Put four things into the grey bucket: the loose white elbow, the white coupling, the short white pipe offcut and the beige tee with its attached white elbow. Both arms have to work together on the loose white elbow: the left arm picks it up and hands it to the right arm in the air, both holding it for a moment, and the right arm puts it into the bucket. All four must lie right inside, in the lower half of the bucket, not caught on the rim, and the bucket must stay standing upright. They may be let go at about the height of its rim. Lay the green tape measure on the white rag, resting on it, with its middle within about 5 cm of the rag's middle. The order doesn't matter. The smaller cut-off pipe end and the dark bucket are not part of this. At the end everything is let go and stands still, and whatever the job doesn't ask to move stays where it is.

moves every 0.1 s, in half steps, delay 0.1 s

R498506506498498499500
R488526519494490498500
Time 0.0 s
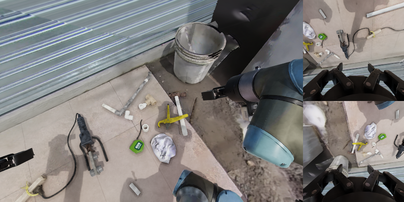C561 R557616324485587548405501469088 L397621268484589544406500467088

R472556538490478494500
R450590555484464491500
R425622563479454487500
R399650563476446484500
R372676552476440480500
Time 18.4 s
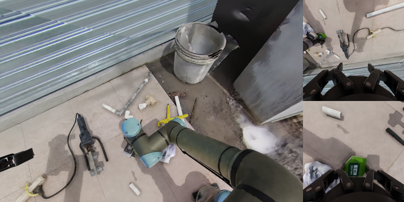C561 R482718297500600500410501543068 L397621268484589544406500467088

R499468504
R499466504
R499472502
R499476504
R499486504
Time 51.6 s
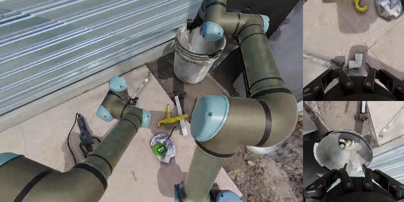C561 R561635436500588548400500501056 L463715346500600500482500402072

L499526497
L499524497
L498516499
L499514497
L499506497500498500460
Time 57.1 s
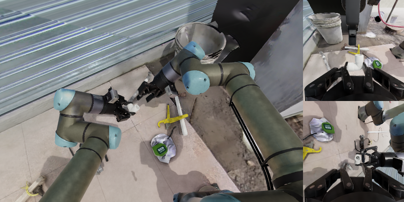C561 R488653334435573479431432476056 L478664330567571524534500406052

R494500487
hold
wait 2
L506492500
L513482501
L516476502
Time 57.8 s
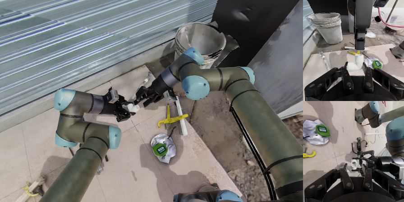C561 R486653330433571477433429477056 L479664329567571524534500406052

L517472505
L519474507500502500490
L519472507
L515476506
L513482505
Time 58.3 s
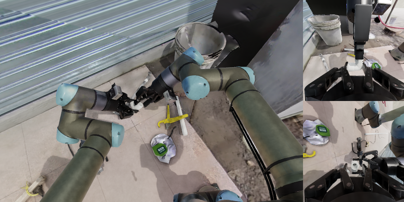C561 R486653330433571477433429477056 L483659331567571523533500406052

L509486504
L507488503
L504492501
L501492503
L499494502
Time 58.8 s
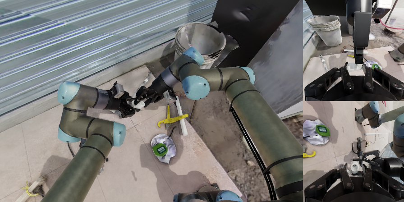C561 R486653330433571477433429477056 L485658331567571523533500405052

L500494500
L500496500
R500500500500500500460
R500500500500500500460
R500500500500500500460
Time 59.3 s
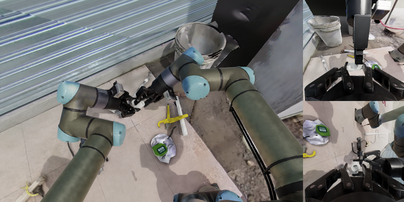C561 R486653330433571477433429477046 L485657331567571523533500405052

R500500500500500500463
R500500500500500500471
R500500500500500500471
R500500500500500500471
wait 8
L500498500500500500528
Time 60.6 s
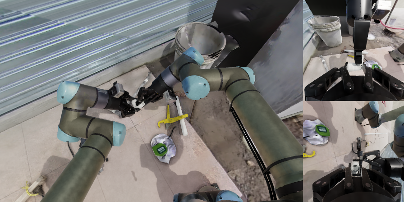C561 R486652330433571477433429477029 L484657331567571523533500406052

L500498500500500500528
L491490496500500500528
L481484493500500500522
L483486493500500500509
L484484496
